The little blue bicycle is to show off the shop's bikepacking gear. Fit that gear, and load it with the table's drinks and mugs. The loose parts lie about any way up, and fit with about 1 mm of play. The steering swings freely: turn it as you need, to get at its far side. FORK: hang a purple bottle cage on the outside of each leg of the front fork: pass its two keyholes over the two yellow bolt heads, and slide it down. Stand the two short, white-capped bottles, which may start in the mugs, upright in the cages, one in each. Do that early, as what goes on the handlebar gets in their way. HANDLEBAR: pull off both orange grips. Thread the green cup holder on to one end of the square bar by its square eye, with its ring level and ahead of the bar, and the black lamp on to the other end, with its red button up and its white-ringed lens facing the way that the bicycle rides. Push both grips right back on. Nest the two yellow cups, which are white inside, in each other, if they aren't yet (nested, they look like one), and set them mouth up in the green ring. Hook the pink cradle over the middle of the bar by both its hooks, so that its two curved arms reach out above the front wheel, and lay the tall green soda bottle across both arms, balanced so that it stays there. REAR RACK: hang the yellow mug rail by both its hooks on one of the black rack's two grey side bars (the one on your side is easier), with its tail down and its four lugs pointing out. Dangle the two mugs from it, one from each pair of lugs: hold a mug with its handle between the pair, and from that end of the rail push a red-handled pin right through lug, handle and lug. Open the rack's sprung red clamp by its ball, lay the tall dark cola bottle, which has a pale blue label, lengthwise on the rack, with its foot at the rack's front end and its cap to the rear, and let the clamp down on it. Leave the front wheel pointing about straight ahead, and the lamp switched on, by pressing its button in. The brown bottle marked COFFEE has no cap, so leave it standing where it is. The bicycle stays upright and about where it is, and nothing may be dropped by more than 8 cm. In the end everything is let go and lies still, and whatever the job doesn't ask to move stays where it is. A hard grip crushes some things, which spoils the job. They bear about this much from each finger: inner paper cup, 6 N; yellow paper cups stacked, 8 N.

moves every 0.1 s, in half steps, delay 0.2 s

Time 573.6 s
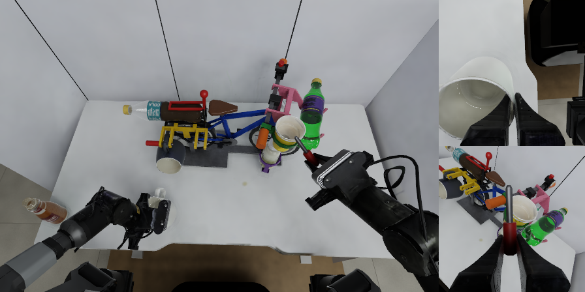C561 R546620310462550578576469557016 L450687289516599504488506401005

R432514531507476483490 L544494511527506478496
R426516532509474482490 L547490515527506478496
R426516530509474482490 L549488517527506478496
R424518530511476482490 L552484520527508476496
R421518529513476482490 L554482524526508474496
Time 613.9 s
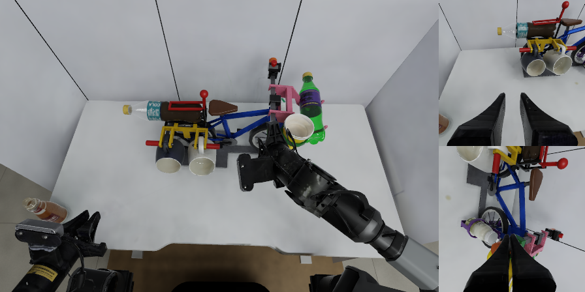C561 R525630324482567572487426566000 L427640286513548587599500485033

R553464479503514522500 L498502502500500500507
R564472470500520526540
R569478461499522531540
R558490467498518525540
R557498463496518525528
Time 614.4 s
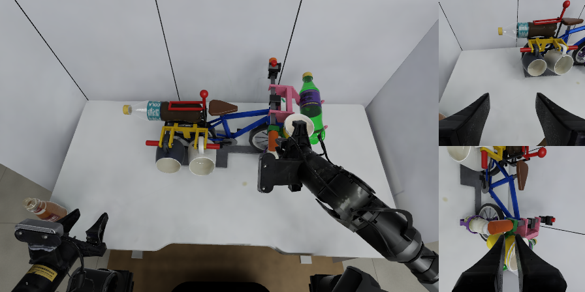C561 R536621319478561576505423564032 L426640286512548587599501486059

R560506456494520527514
R553510461494520525500
R552516459492522528500
R556522455491524530500
R545520465492520524500
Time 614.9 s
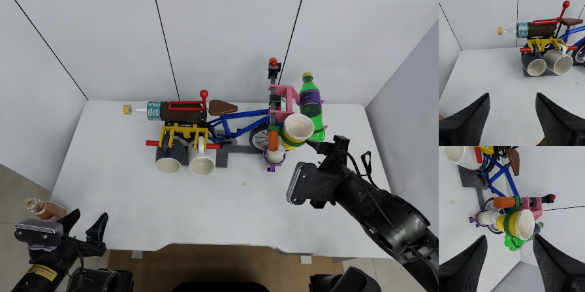C561 R547620310477558578526427563059 L427640286513548587599500486059

R543526465492520526500
R547530462492524530500
R545536463491528534500
R543530465494530537500
R538524470496532539500
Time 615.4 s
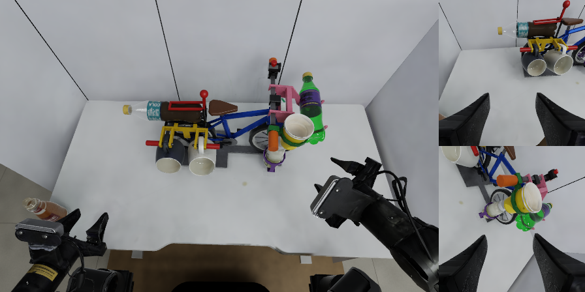C561 R558624301477557579550438560059 L427640286513548587599500486059

R530522475498530539500
R525518480498530539500
R524516482500532538500
R522514482500532540500
R522514482500532540500
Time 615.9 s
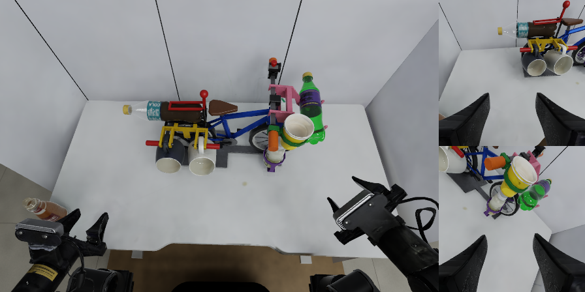C561 R566629294481554582576455547059 L427640286513548587599500486059

R520514483500530540500
R519516481500532538500
R523520478502532538500
R522524474501532534500
R512518484500522526500
